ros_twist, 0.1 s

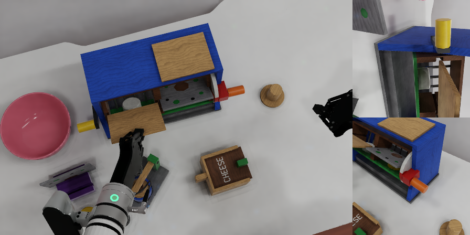R 340 -268 173, 51 43 -74, 65 -76 0, 0. L 400 70 152, 76 -44 -48, 53 -2 85, 5. Camera 179 64 947, 28 -9 -96, -30 -95 0

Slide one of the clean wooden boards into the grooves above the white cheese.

right_twist: {linear: {x: 0.000, y: 0.000, z: 0.000}, angular: {x: 0.00, y: 0.00, z: 0.00}}
right_gripper: {position: 0.000}
left_twist: {linear: {x: 0.013, y: -0.005, z: -0.009}, angular: {x: 0.00, y: 0.00, z: 0.00}}
left_gripper: {position: 0.000}
